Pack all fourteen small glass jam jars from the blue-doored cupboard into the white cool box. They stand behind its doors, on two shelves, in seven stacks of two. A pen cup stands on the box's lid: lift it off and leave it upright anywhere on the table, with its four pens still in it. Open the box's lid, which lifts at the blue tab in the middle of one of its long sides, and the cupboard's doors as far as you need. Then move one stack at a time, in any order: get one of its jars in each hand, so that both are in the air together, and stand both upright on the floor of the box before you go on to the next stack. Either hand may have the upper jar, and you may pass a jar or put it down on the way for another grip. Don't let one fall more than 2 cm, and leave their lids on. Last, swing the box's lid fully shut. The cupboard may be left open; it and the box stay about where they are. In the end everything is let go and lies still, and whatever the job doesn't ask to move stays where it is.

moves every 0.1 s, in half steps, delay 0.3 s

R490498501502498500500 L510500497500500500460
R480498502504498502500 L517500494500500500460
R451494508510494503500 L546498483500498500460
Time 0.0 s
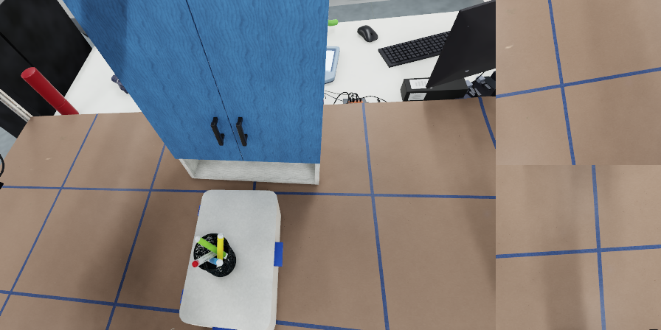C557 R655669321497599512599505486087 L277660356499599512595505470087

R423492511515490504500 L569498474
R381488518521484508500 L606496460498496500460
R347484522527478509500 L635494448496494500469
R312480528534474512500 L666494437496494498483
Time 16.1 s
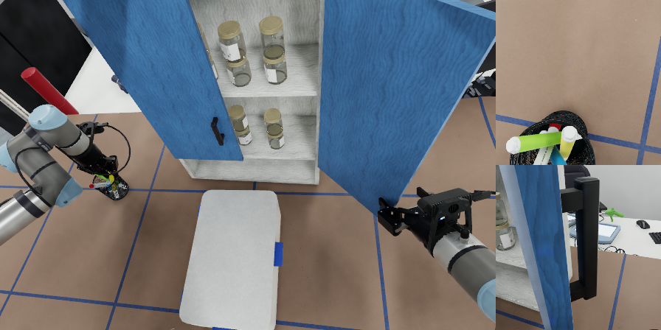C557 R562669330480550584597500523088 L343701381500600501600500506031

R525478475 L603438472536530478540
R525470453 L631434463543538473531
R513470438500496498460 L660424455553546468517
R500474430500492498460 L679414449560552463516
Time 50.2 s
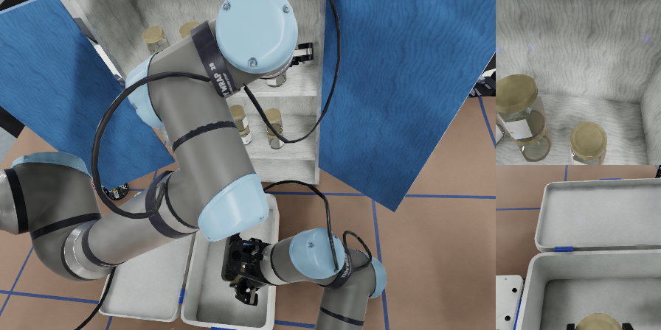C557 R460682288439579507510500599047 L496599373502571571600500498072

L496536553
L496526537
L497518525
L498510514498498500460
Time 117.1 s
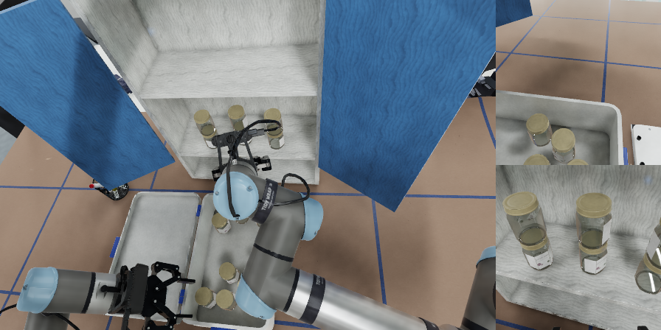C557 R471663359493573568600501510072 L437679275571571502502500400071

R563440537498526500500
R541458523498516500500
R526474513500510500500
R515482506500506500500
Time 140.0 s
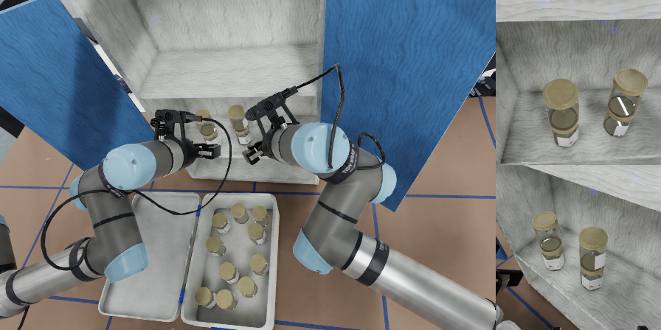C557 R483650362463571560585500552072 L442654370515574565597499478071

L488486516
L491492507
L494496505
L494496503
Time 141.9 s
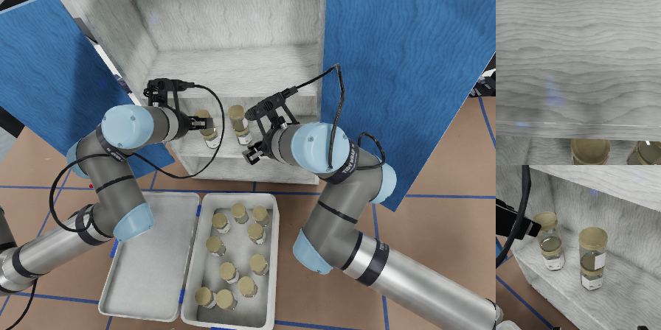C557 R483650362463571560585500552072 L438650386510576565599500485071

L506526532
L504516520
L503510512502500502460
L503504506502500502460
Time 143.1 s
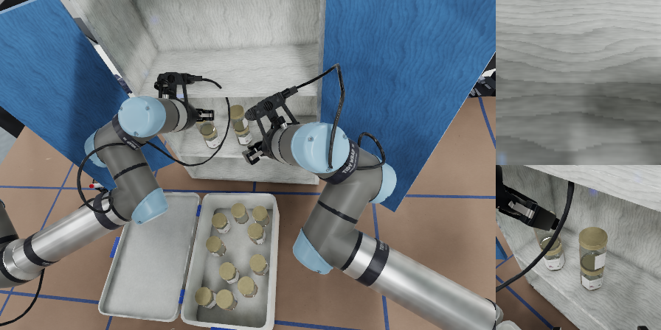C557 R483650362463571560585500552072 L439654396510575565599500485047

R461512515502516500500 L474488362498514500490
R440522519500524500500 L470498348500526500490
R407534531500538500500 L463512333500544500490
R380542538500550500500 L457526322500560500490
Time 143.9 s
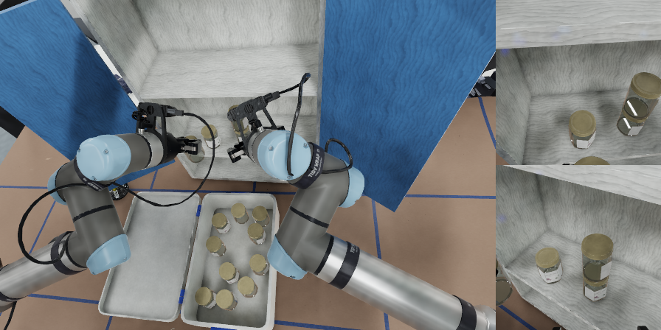C557 R473653366473571565592500538072 L434652367521575563595500468047

R342546544504564500500 L443544271500598500490
R361540538502556500500 L444542281500594500490
R394530526502542500500 L452536308500582500490
R422524519502532500500 L457530334500570500490
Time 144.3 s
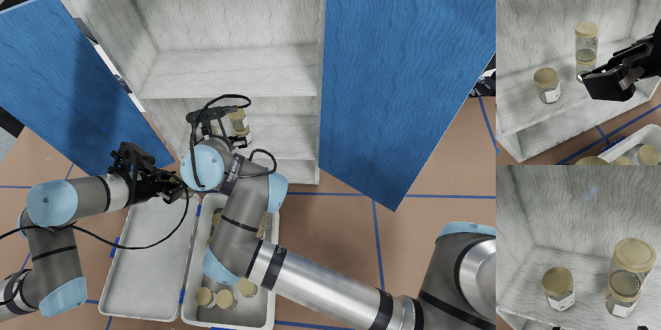C557 R453660373494570571600500508072 L428658341542575550576500435047

R449516510500520500500 L467522375500554500490
R468510504500512500500 L475516406500540500490
R482506500 L485510439500526500490
R490504497 L492506463500514500490
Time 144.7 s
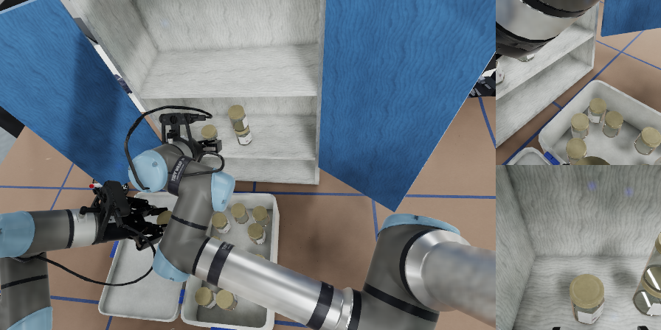C557 R440663378509569572599500488072 L422663317557576532549500413047

R494504497 L495504478500508500490
R494504497 L497502488
R496502496 L499502494
R496502496 L500502496
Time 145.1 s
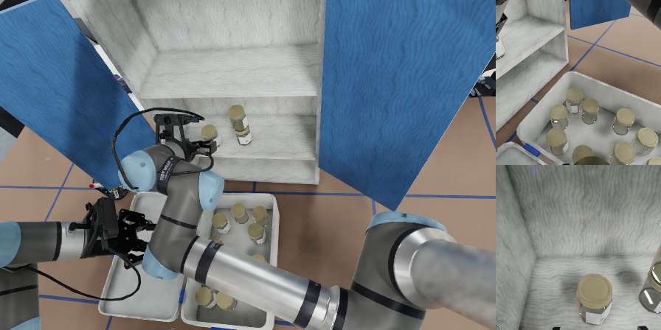C557 R437664378511569571599500484072 L420664309561576525537500407047

hold
hold
hold
hold
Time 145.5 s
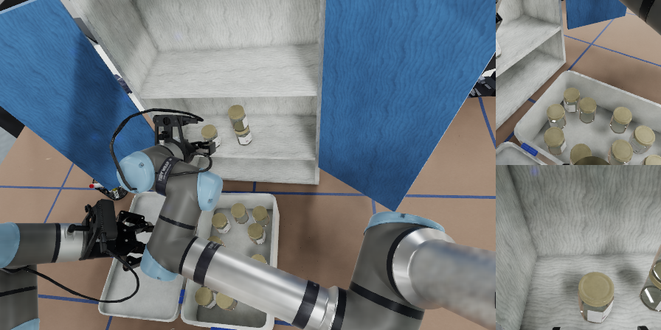C557 R437665378511569571599500484072 L419665308561575524536500407047

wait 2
R505502509
R506504517
R513510539
R519514560
R521520576500498500500
R520526586
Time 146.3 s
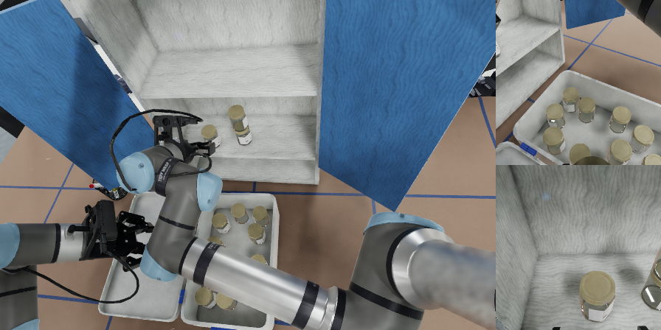C557 R436665378511569571599500484072 L419665308561575524536500407047

R520530582
R517534577
R513530563
R510528549
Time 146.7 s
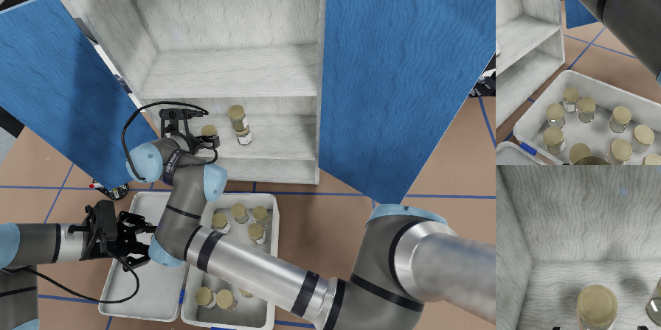C557 R438668386511570571599500485072 L419665308561576524536500407047

R508520533
R505512522
R504504514500500500460
R503500510500500500460
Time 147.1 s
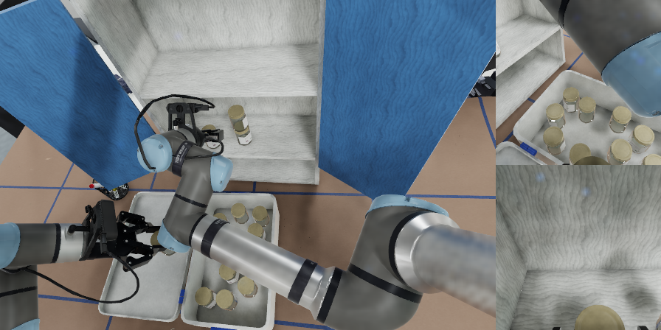C557 R440672393511570571599500485072 L419665308561576524536500407047

R503496506500500500460
R503496506
R502488498500500500460
R499482490500500500460
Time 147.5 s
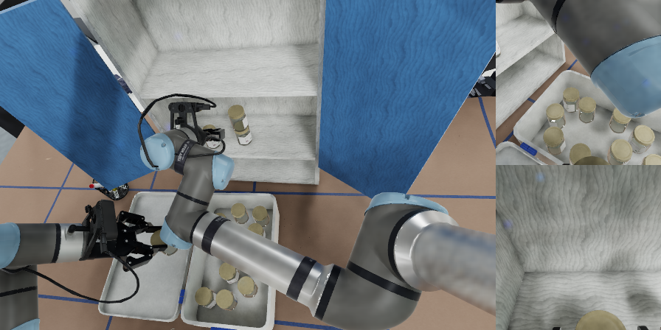C557 R440673395511570571599500486065 L419665308561576524536500407047

R496474466500500500460
R492470445500500502460
R490470413 L506502495500504500490
R484474383 L513504490500508500490
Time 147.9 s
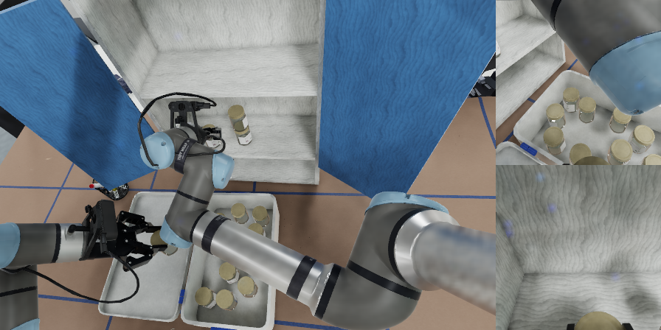C557 R440672395511570571599500486047 L419665308561576524536500407047

R487458369500492500490 L532510478500518500490
R488446362500484500490 L550516466500528500490
R494424364500472500490 L578526447500542500490
R499406367500462500490 L601534430500556500490
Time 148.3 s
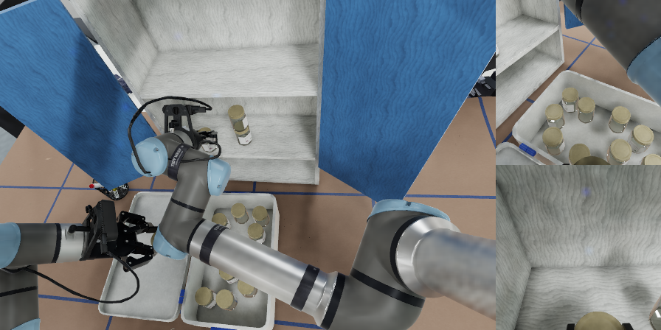C557 R439667387510570571599500486047 L420665307561576523535500406047

R504410377500456498490 L629544411500570500490
R507418384500452498490 L649550396500584498490
R512444392500442498490 L664554384498592498490
R516464395500436500490 L673558379498598498490
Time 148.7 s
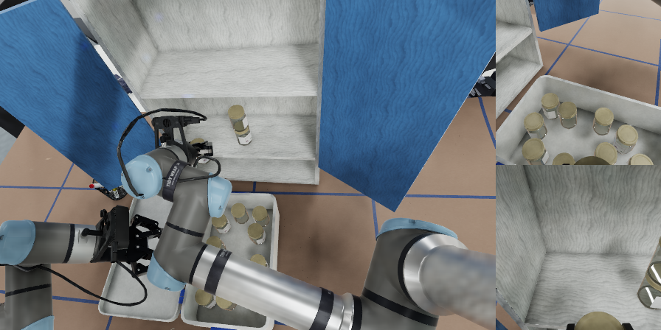C557 R437659371503569572600500495047 L428668302564576513520501402047

R520496397500422500490 L666554382498594500490
R526522396500412500490 L656552389498588500490
R532552396500400500490 L634542404500576500490
R541574399502392500490 L615536418500564498490
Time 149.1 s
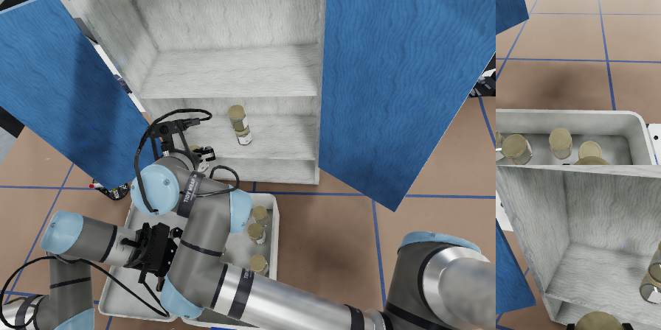C557 R439651358487570571598500518047 L447674289565576489483500401047

R545596400502384500490 L587526438500548498490
R549612400502380502490 L565520452498536498490
R551618403502380502490 L541514469498522500490
R556626407502382500490 L524508479498514500490
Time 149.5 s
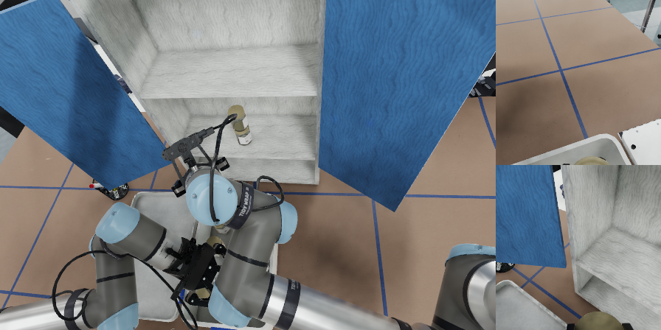C557 R441656347461570560584500555047 L464680278558576469452500412047

R553614417500394500490 L513506488500508500490
R548602426500406500490 L507502491
R540578443500428500490 L503502494
R531560458500448500490 L502502496
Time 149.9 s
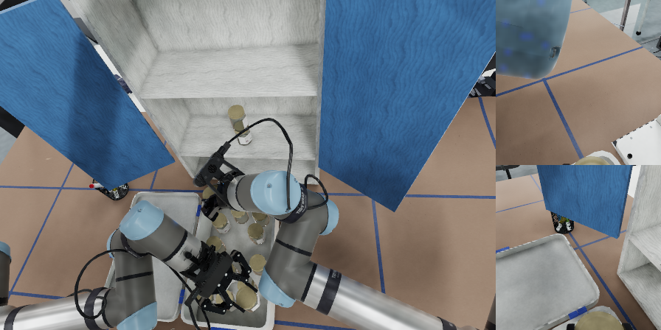C557 R446670335437570534547500588047 L470682274554575462443500418047

R521538473500466500490
R514524484500482500490
R509514491500490500490
R506508495
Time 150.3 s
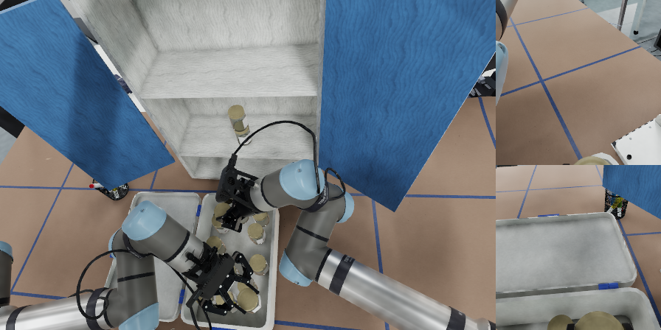C557 R451680328429570511516500599047 L470682273553575462441500419047

R504504498
R502502498
hold
hold
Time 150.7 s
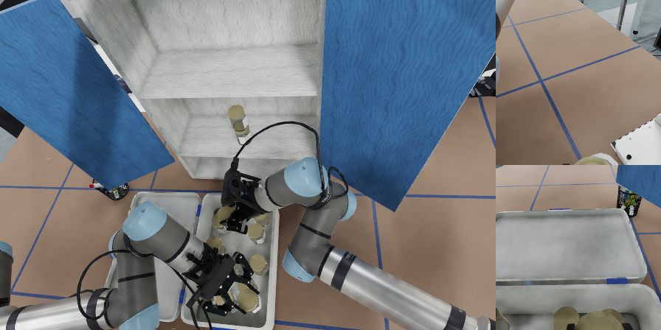C557 R452682327428570507510500600047 L470682273553575461441500419047

R502510498 L498508502
R504520496 L494516503
R504546496 L494544503
R501570494498502500490 L492568503
R499602494 L492600503
R499624494 L494626503
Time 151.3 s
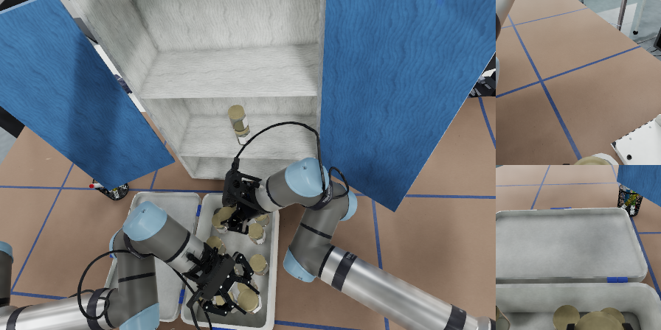C557 R452683327428570507510500600047 L470683273554575461441500419047

R498628496 L496630500
R496624496 L496628500
R494604497 L498610500
R494588497 L500592500
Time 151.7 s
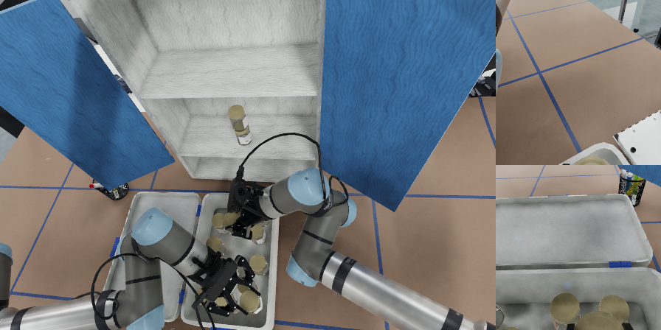C557 R453694327429570507510500599047 L470693273554575461441500419047

R494570497 L500572500
R494554497 L500556500
R494536497 L500538498
R494522497 L500524500
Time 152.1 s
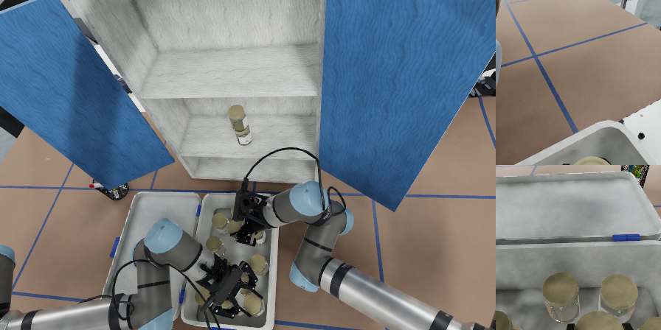C557 R453707327429570507510501599047 L469707273553575461441500419047

R494510497500500500514 L502512500500500502514
R494504497500500500511 L502504500500500502510
R494500497500500500511 L502500500500500502510
R496496496500500500511 L500500500500500500510
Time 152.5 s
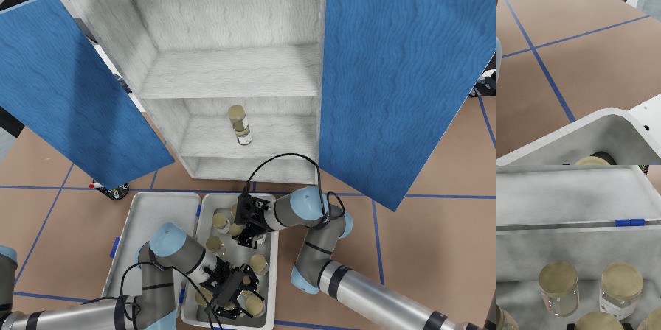C557 R453712326429570507510501599047 L469712273553575461441500419047

R498486498500500500508 L500488500500500500510
R500476500 L500476500
R500446500 L500444500
R504422502 L498418500
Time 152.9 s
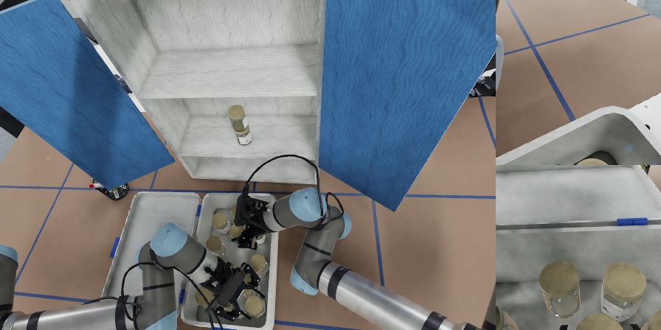C557 R452713326429570507510501599058 L469713273553576461441500419058

R507400505500502500500 L494400505500498500500
R509386509500504500500 L491390505500496500500
R510390517500514500514 L477400511500490500514
R511396527502522500514 L464412516500484498514
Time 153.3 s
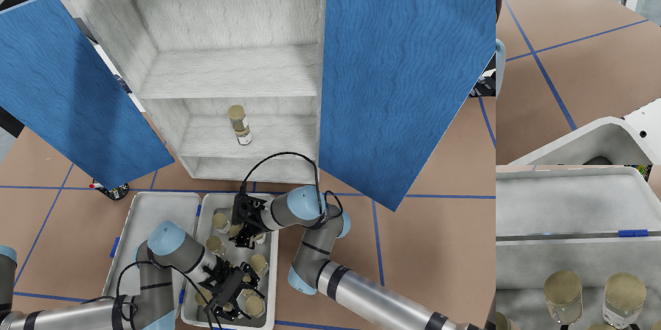C557 R451708326429570507510501599058 L469707273553575461441500419057

R515406545502538500514 L438430525500472498514
R517412560502552500514 L418444536500464496514
R522410584502572500500 L403454551500454496500
R526404602500588500500 L397458564500448496500
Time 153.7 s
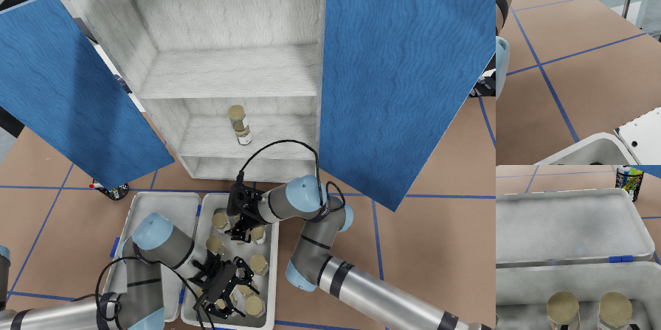C557 R452695327429569510515501599063 L467695274555575463444500417062

R529396613500600500500 L394460597499438494500
R530390621500608502500 L395462623501430494500
R533384625502614502500 L398464661501420494500
R531378627502616502500 L399466691501414494500
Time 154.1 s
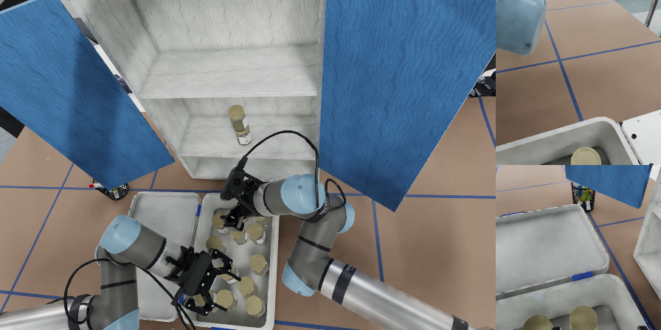C557 R453684336434570529541500591072 L457690279561574473459500409071

R533378627504618502500 L406468714500410496500
R533376627504618502500 L412468728500408496500
R532380621504614502500 L417470737500408496500
R531384615502610500500 L421472741502408496500
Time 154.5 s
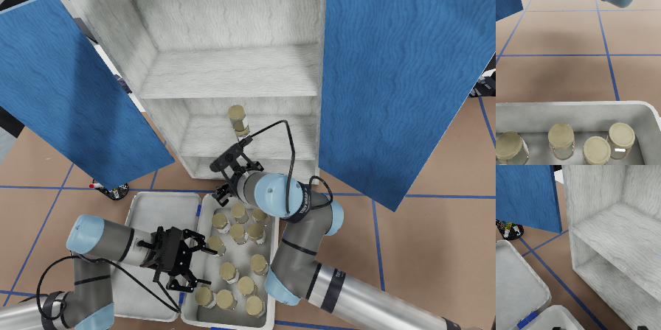C557 R456671352455570556578500563072 L445686296568573494490501401071

R528398601502596500500 L426476732502412496500
R529412591502584500500 L429478722502416496500
R524430570502564500500 L440480692502428496500
R518448552502548500500 L447482667500436496500
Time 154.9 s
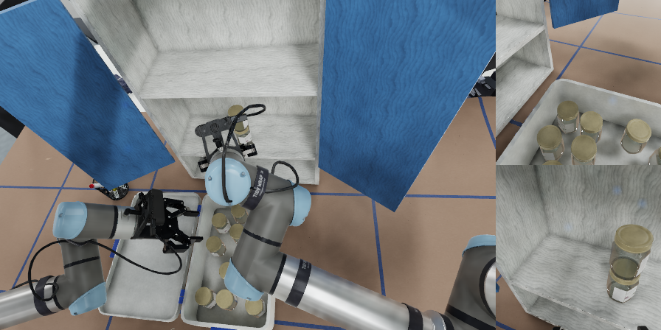C557 R459658366486569571598500520072 L435682324566572520528501404071

R514464535502530500500 L458486628500452498500
R510478521502518500500 L469490596500464498500
R508486513502510500500 L479492563500478500500
R507492509 L488496538500486500500
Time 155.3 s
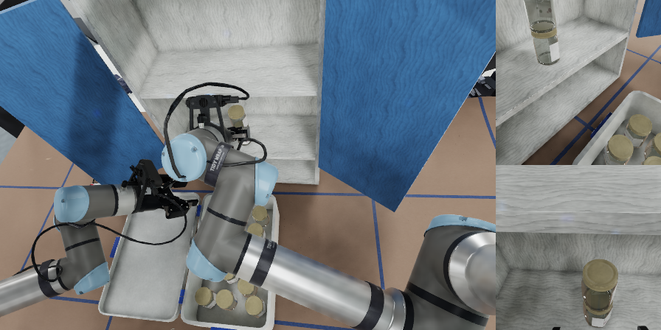C557 R462649375507569572600500491072 L428680348558571539556500417071

R507494507 L492496521500492500500
R507496505 L495498511
R506496503 L497498506
R504498504 L496498504
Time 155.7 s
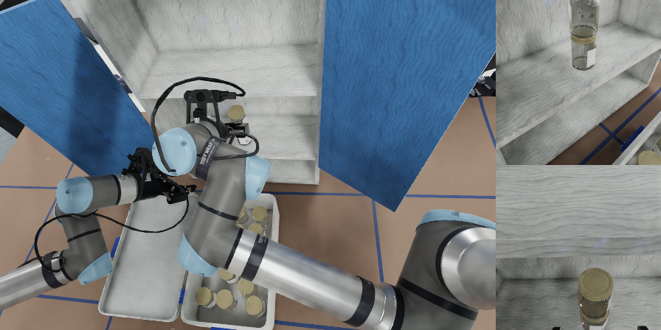C557 R462648377511568572599500485072 L425679357553571546565500424071

L498498504
hold
hold
hold
